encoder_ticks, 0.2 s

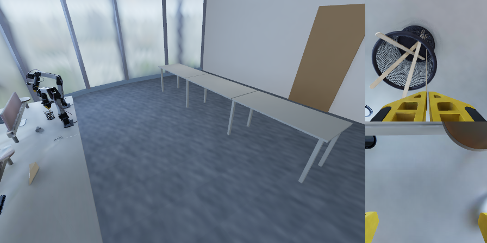R joints -13 76 97 -85 -6 -11, 267 -354 302, 46 1 -89, 0 -100 -1, 94. L joints -60 89 80 -77 -1 81, 149 65 161, 6 -6 -100, -64 76 -8, 1. Camera -226 2663 1129, -47 -73 -51, -84 54 0
1904,2910,3151,1085,1981,1920,94,1370,3063,2958,1177,2038,2965,1

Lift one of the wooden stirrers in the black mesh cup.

1904,2910,3151,1085,1981,1920,94,1377,3069,2956,1184,2041,2976,0
